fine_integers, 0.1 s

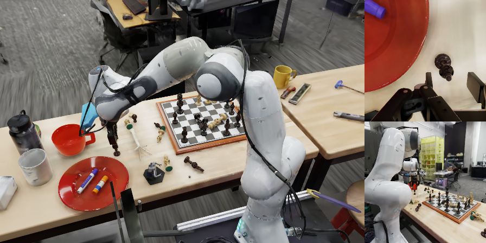R 460 433 71, -2 -2 -100, 99 -17 -2, 50. Camera -514 458 965, 73 -24 -64, -31 -95 0
46011,43332,7092,-23977,-20274,427,5050

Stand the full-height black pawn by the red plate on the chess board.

45825,43276,5571,-23745,-20632,47,4987
